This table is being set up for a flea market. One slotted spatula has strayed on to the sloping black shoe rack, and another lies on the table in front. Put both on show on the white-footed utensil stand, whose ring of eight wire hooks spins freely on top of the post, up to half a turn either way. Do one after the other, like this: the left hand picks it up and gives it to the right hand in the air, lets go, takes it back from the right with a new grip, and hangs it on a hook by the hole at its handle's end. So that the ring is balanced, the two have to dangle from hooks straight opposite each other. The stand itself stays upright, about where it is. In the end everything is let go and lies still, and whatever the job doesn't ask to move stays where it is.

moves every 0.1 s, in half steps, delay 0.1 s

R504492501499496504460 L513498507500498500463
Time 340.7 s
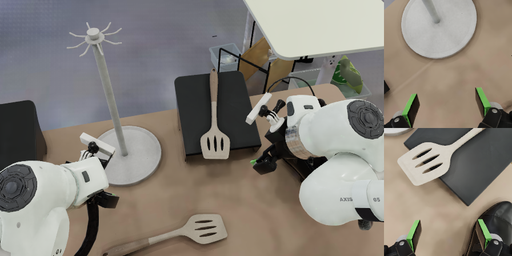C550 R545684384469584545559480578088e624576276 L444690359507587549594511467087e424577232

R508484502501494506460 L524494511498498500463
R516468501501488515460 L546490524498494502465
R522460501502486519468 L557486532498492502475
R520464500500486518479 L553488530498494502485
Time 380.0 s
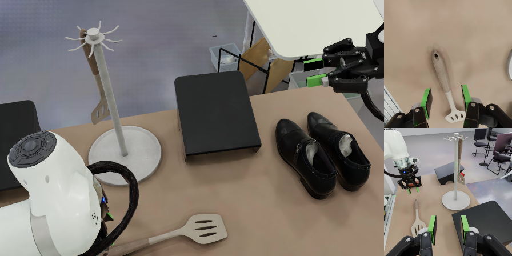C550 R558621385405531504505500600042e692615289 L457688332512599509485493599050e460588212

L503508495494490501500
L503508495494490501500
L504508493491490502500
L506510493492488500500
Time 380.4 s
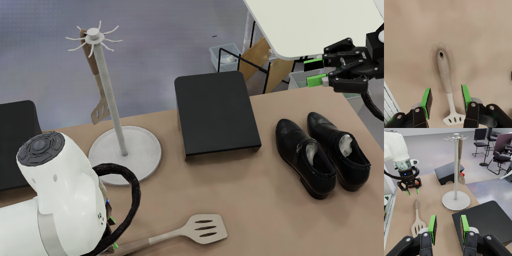C550 R558621385405531504505500600042e692615289 L458690331511599505477497597050e461588213

L502504498496494501500
hold
hold
hold
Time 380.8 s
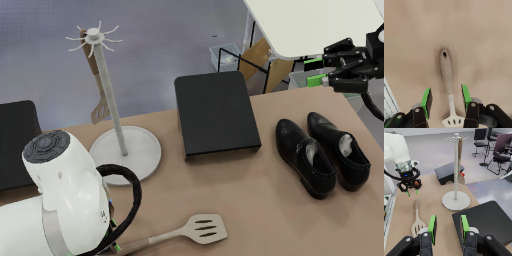C550 R558621385405531504505500600042e692615289 L459691330511599503474500597050e461588214

hold
L502514500500498500494
L504528501500498498494
L508554502501500496495
L509560504
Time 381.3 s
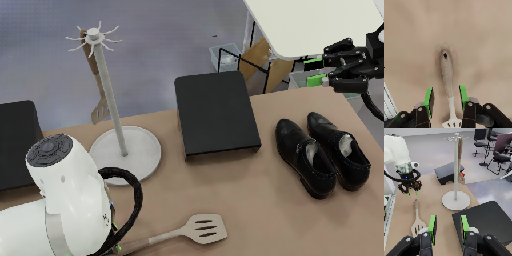C550 R558621385405531504505500600042e692615289 L459695330511599503473500596043e461587216

L509550506
L507538506500500498500
L505532503
L506530501
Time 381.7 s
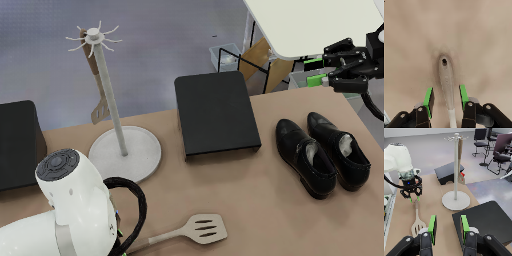C550 R558621385405531504505500600042e692615289 L460704330512599503473500596044e458585222

L505522503
L504518503
L502518500
L502516500
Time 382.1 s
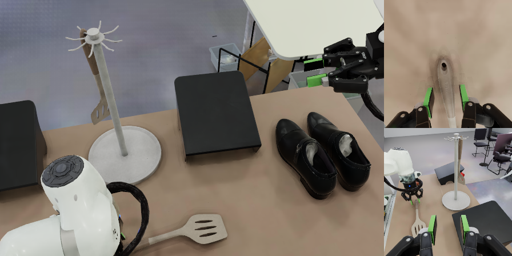C550 R558621385405531504505500600042e692615289 L461709331513599503474500596044e456584226

L504514501
L504514503
L504514501
L502508500
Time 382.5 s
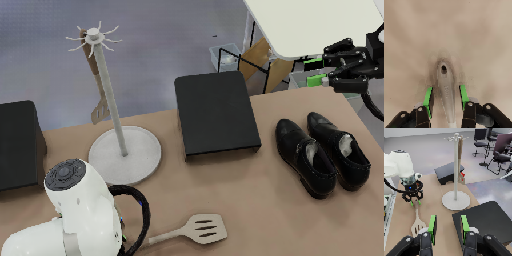C550 R558621385405531504505500600042e692615289 L461711331513599503474500596044e455583229

hold
L500502500500500498460
L500502500500500498460
L500502500500500498460
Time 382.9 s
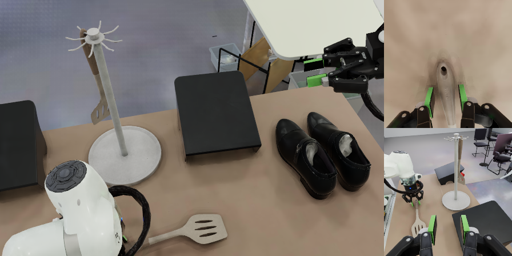C550 R558621385405531504505500600042e692615289 L462712331513599503473500596036e455583229

L500500500500500500469
L500500500500500500476
L500500500500500500476
L500500500500500500476
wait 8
L500488500
L500476500
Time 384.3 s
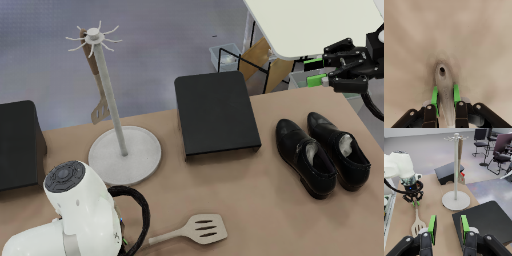C550 R558621385405531504505500600042e692615289 L461712331513599503473500596024e455583229

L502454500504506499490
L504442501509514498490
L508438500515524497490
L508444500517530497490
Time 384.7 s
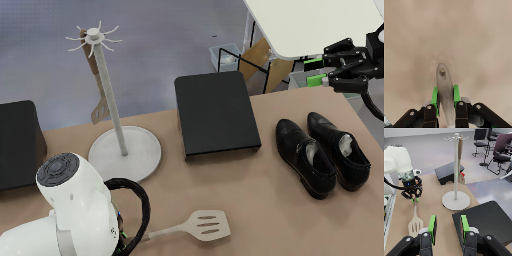C550 R558621385405531504505500600042e692615289 L462703332515599507481496598023e456584221

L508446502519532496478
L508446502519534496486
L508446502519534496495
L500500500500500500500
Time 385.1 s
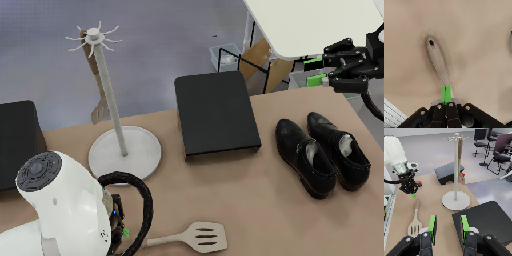C550 R558621385405531504505500600042e692615289 L464691333520597517505482598000e455586211

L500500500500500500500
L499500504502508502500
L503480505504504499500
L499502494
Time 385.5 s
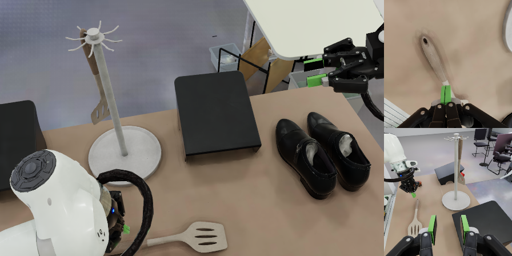C550 R558621385405531504505500600042e692615289 L465690333521596518508480598000e454586210

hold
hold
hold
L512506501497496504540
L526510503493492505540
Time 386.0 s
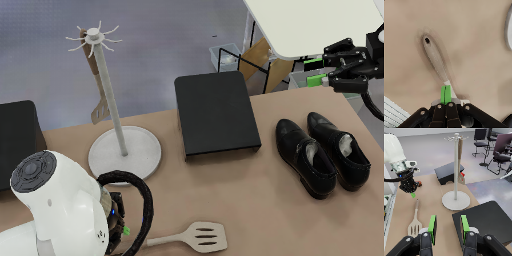C550 R558621385405531504505500600042e692615289 L465690333520596517507481598001e454586210

L550516506488486508540
L559522510484482509532
L542516505488490508523
L540514506488490508514
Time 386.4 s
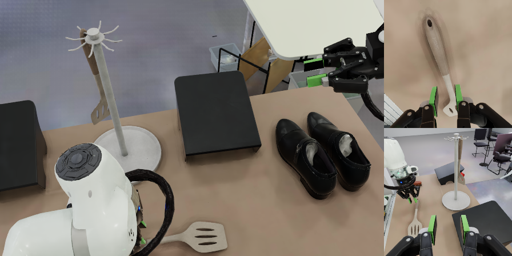C550 R558621385405531504505500600042e692615289 L474694334514598511499489599034e456585216

L546518504484482509505
L546516506488488508500
L533518509491492504500
L522532501491490504500
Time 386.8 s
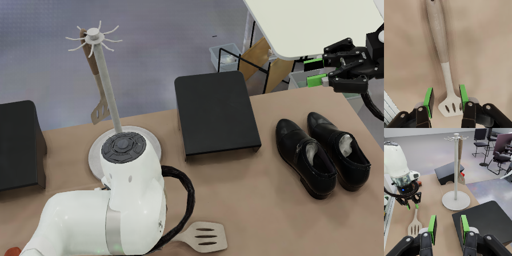C550 R558621385405531504505500600042e692615289 L483697335508600504491497600043e458584224

L531528500493494505500
L512522509
L500526502
L502532500
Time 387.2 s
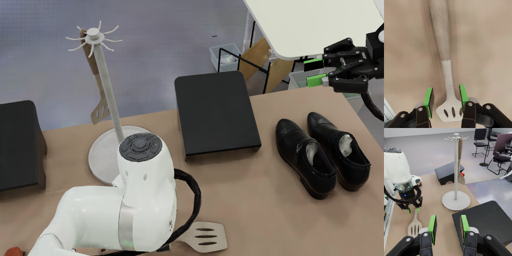C550 R558621385405531504505500600042e692615289 L486702335506600501487500599043e458584230

L502520500
L502514502
L500514500
L500518500
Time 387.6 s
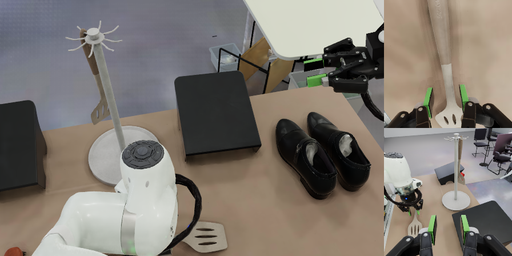C550 R558621385405531504505500600042e692615289 L487706335506600501487500599043e458584233

L500516500
L500514500
L500514500
L500510500
